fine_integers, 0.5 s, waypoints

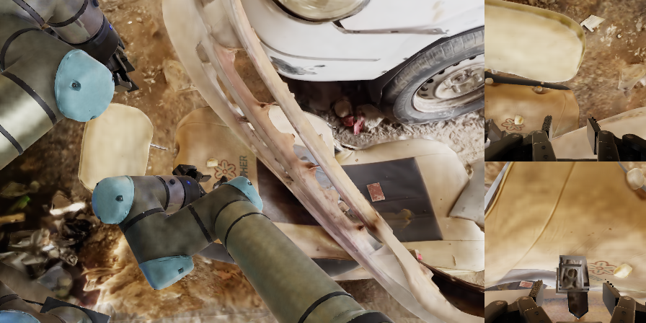R 408 87 491, 48 -35 -80, 63 77 5, 70. L 530 300 692, 21 -9 -97, 87 48 14, 42. Camera 140 -53 1259, 42 12 -90, 27 -96 0
40802,8742,49065,8646,23670,-2236,6984,53000,29989,69173,14989,24988,441,4237

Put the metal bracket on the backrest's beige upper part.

36365,9681,56964,8573,23662,-2216,7029,53014,30028,69211,14970,24962,523,4286
